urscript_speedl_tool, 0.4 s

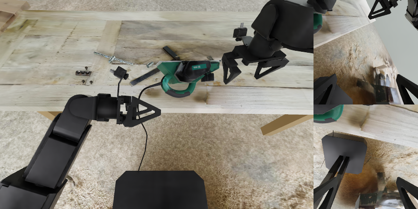R 257 321 278, 2 99 -10, 98 0 19, 99. L -13 339 177, 97 24 7, 24 -81 -54, 99. Base. Camera 547, 0 87 50, 100 0 0

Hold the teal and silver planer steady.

speedl(in_tool([0.000, 0.000, 0.000, 0.00, 0.00, 0.00]), a=5) # right
rq_move(2) # right
speedl(in_tool([0.000, 0.000, 0.000, 0.00, 0.00, 0.00]), a=5) # left
rq_move(2) # left
set_base([0.048, 0.013, 0.000])
